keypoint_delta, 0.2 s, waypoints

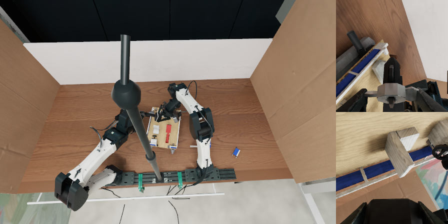R -51 829 458, -68 64 -36, 8 -43 -90, 49. L -148 778 443, 30 55 78, 37 -82 44, 48. Camera 1010, 0 86 52, 100 0 0

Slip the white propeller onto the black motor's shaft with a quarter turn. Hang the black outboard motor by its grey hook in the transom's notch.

R499500500501477460495515539 L508489503476554473502476513
